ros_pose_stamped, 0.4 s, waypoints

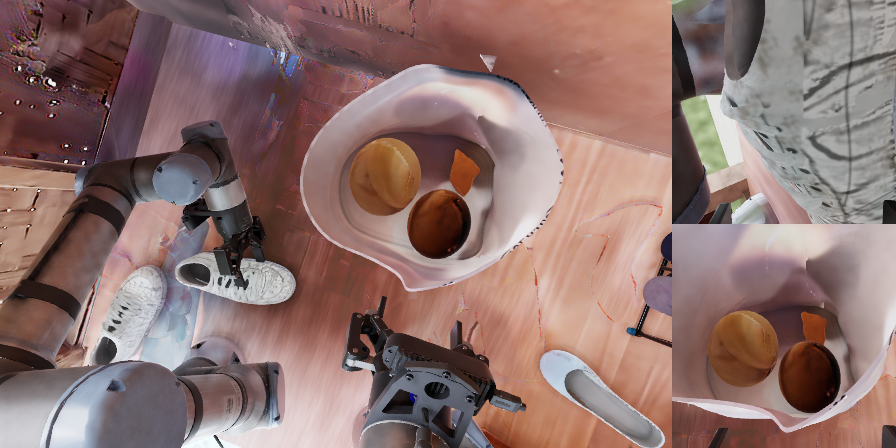R 376 -122 416, 47 1 -88, 1 -100 0, 87. L 260 180 73, -80 -42 -43, 49 -5 -87, 87. Camera 480 -43 899, -7 10 -99, 31 -94 -12
right_pose: {position: {x: 0.3757, y: -0.1225, z: 0.4157}, orientation: {x: -0.970, y: -0.006, z: -0.243, w: 0.003}}
right_gripper: {position: 0.0873}
left_pose: {position: {x: 0.2601, y: 0.1797, z: 0.0727}, orientation: {x: -0.534, y: -0.655, z: 0.491, w: 0.212}}
left_gripper: {position: 0.0872}

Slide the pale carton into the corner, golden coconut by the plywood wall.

right_pose: {position: {x: 0.3742, y: -0.1363, z: 0.4166}, orientation: {x: -0.975, y: 0.005, z: -0.223, w: 0.004}}
left_pose: {position: {x: 0.2774, y: 0.1887, z: 0.0870}, orientation: {x: -0.531, y: -0.659, z: 0.489, w: 0.211}}
left_gripper: {position: 0.0875}
